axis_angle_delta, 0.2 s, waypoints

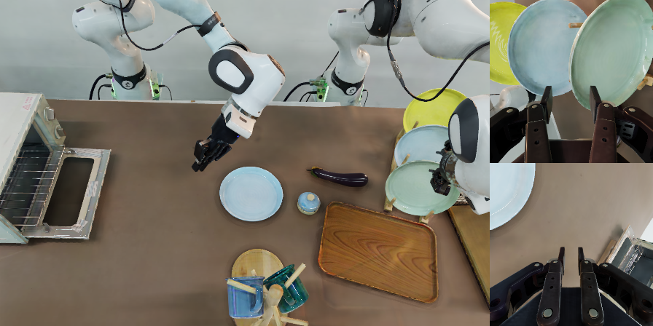R 482 -123 94, 34 -55 -76, 51 -58 64, 20. L 548 472 219, -63 23 -75, 69 -28 -67, 43. Camera 1045 -51 890, -59 6 -81, 2 100 6

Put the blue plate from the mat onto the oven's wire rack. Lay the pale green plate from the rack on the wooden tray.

right position: -3.9 7.1 0.0; rotation: 0.39 0.28 0.88 15.8; gripper: 2.7
left position: 0.4 1.4 -0.6; rotation: 0.57 0.73 -0.38 3.6; gripper: 4.4
